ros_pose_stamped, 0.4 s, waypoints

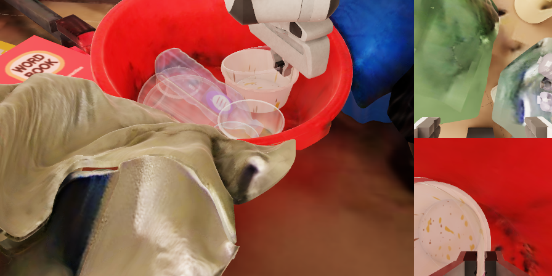R 496 -848 147, 1 1 -100, -89 45 0, 7. L 337 454 464, 4 -3 -100, 2 -100 3, 77. Camera 153 -4 781, 38 -63 -68, -85 -53 1
right_pose: {position: {x: 0.4958, y: -0.8475, z: 0.1471}, orientation: {x: -0.522, y: 0.853, z: 0.002, w: 0.007}}
right_gripper: {position: 0.0066}
left_pose: {position: {x: 0.3370, y: 0.4544, z: 0.4638}, orientation: {x: 1.000, y: 0.010, z: 0.021, w: 0.013}}
left_gripper: {position: 0.0773}

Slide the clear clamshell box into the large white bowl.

right_pose: {position: {x: 0.5035, y: -0.8528, z: 0.1429}, orientation: {x: -0.510, y: 0.860, z: -0.003, w: 0.009}}
right_gripper: {position: 0.0316}
left_gripper: {position: 0.0780}
